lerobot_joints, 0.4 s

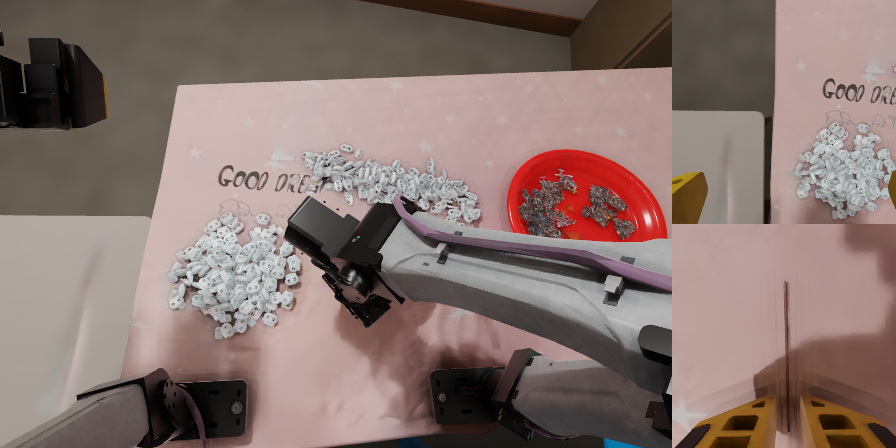R joints 52 95 47 -43 0 106, 151 -31 12, -1 0 -100, -80 -60 0, 12. L joints 12 79 98 -83 6 11, 280 272 306, 44 -2 -90, -1 -100 2, 94. Camera 61 25 570, 35 -5 -94, -5 -100 4
{"right_j1.pos": 52.2, "right_j2.pos": 94.5, "right_j3.pos": 47.0, "right_j4.pos": -42.7, "right_j5.pos": -0.3, "right_j6.pos": 105.6, "right_grip.pos": 13, "left_j1.pos": 12.0, "left_j2.pos": 78.6, "left_j3.pos": 97.6, "left_j4.pos": -83.4, "left_j5.pos": 6.4, "left_j6.pos": 11.1, "left_grip.pos": 100}

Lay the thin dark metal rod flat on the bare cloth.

{"right_j1.pos": 52.1, "right_j2.pos": 92.0, "right_j3.pos": 49.7, "right_j4.pos": -48.1, "right_j5.pos": -0.3, "right_j6.pos": 105.6, "right_grip.pos": 38, "left_j1.pos": 12.0, "left_j2.pos": 78.6, "left_j3.pos": 97.6, "left_j4.pos": -83.4, "left_j5.pos": 6.4, "left_j6.pos": 11.1, "left_grip.pos": 100}
